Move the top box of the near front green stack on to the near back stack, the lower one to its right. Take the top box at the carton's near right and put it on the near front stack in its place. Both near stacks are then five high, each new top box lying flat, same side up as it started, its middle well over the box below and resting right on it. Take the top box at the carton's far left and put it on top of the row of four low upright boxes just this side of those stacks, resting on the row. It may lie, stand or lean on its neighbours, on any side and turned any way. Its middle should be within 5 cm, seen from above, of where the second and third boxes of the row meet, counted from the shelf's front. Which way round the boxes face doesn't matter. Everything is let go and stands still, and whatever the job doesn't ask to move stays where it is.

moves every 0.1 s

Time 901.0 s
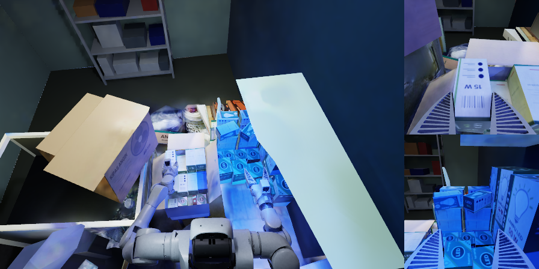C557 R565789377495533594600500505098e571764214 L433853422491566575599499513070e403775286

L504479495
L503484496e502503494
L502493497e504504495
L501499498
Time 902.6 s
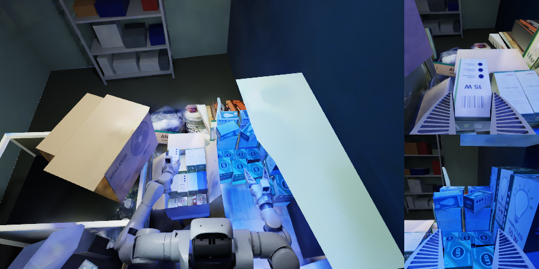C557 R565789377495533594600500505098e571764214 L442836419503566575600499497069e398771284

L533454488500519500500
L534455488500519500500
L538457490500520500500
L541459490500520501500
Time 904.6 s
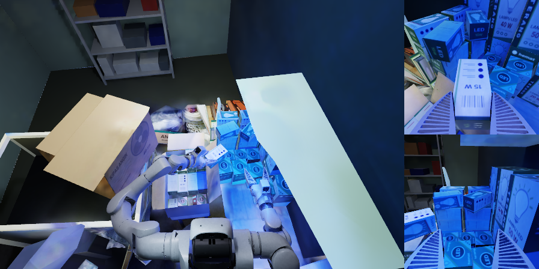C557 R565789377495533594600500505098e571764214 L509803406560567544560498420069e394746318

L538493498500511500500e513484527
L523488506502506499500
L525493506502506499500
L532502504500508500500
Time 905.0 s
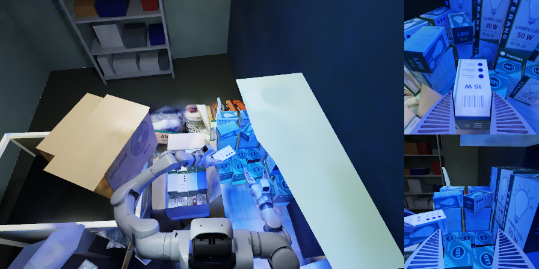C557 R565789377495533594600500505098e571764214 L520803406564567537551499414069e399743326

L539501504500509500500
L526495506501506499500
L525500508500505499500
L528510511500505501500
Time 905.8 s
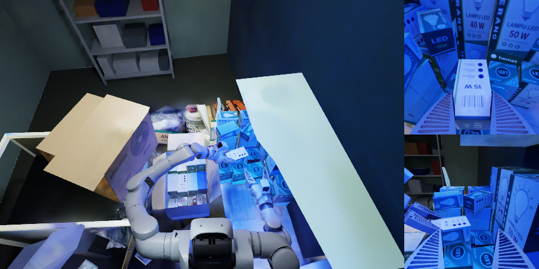C557 R565789377495533594600500505098e571764214 L540811412567569526537498407069e417738341

L529515515500505500500
L522509523500504500500
L515506529
L508501533
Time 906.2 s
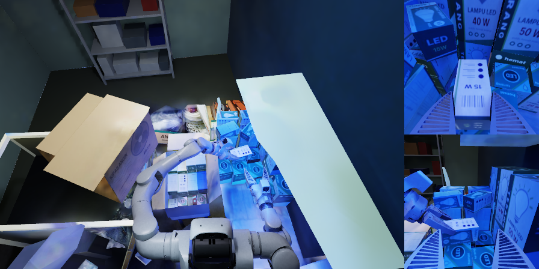C557 R565789377495533594600500505098e571764214 L547817421568570522533498406069e428735346

L505501531
L503506524502500498500
L502512518503500496500
L502510507501500497500
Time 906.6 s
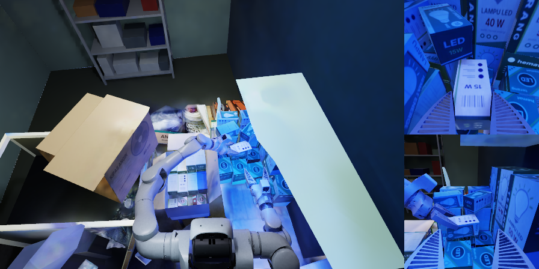C557 R565789377495533594600500505098e571764214 L547820429570568524533499406069e433735347

L500513501500500496500
L501513499501501495500
L498516500502500496500
L498510499
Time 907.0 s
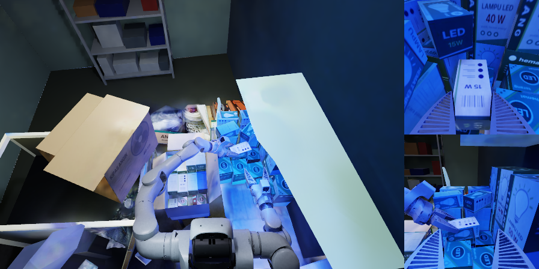C557 R565789377495533594600500505098e571764214 L547824429573564525533499406069e433739346

L499509499501500498500
L500507500501500497500
L499508500
L499507499500500498500
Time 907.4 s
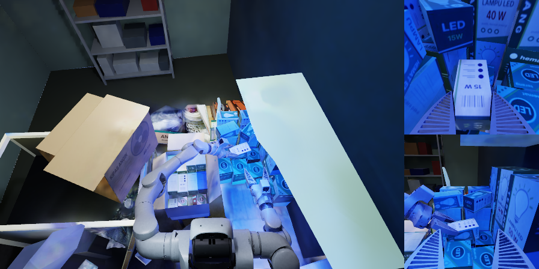C557 R565789377495533594600500505098e571764214 L547827429575561525533499406069e432741345

L499506500
L499506500501501498500
L500506500e500509496
L500504499
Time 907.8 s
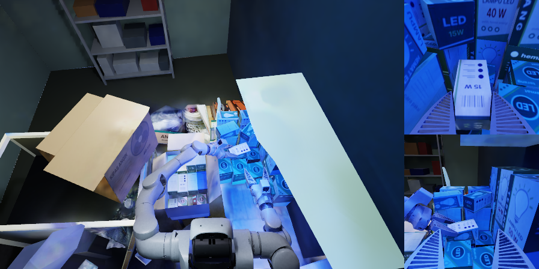C557 R565789377495533594600500505098e571764214 L547829430576560526532500405069e432743344

L502502497
hold
hold
hold
hold
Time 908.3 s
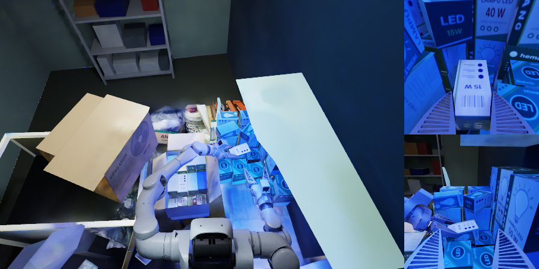C557 R565789377495533594600500505098e571764214 L547829429576560525532499405069e432744343

L500500500500499499520
L500500500500499499520
L500501500500500500513
hold
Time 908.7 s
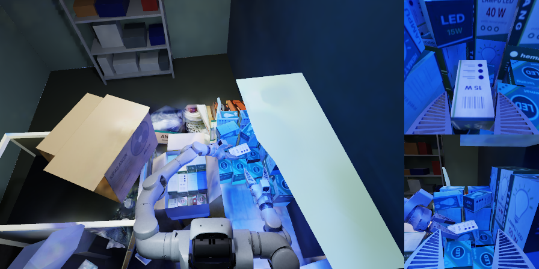C557 R565789377495533594600500505098e571764214 L547829429576559526533499406087e432745343

hold
hold
hold
L494489497
L488479494
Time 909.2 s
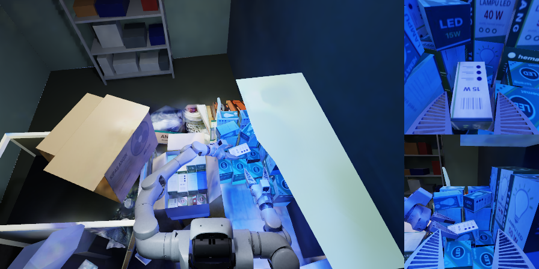C557 R565789377495533594600500505098e571764214 L546826428577559525532499405087e429744342

L478471489500497500500
L471468484499494500500
L467471477499492501500
L465475475499491502500
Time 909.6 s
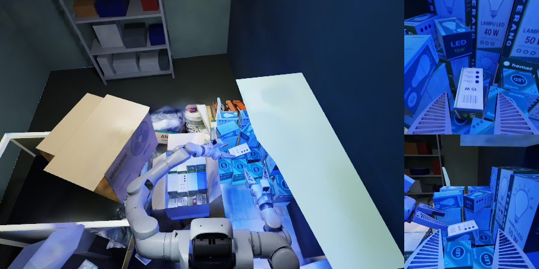C557 R565789377495533594600500505098e571764214 L537812422574558532540499408087e413744336

L466476472499492502500
L466477472499492502500
L471482476499493502500e476509476
L476487479498494502500e484510479
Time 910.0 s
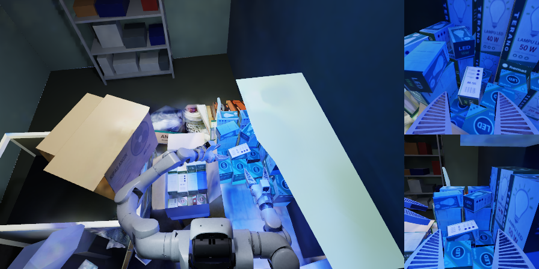C557 R565789377495533594600500505098e571764214 L525800414570559540550500414087e401745327

L488498484498497501500
L496503492
L498503498
L498501500
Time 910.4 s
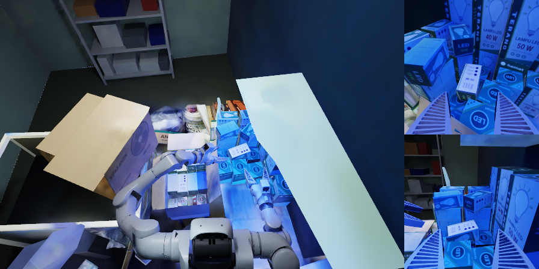C557 R565789377495533594600500505098e571764214 L523800411569560541551499414087e400746324

L499501500
hold
hold
hold
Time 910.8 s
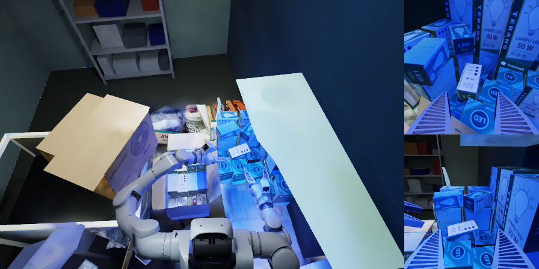C557 R565789377495533594600500505098e571764214 L523800411569560541552499414087e400746324

hold
hold
hold
hold
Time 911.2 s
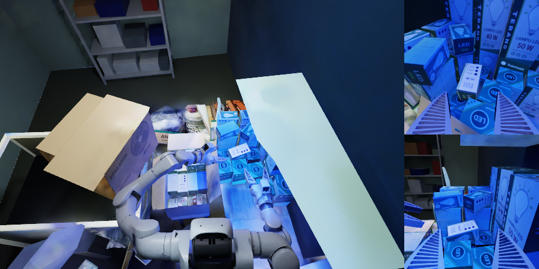C557 R565789377495533594600500505098e571764214 L523800411569560541552499414087e400746324

hold
hold
hold
hold
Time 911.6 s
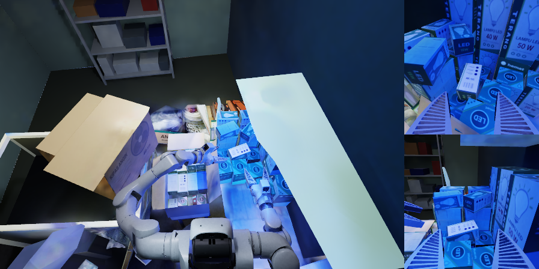C557 R565789377495533594600500505098e571764214 L523800411569560541552499414087e400746324

done
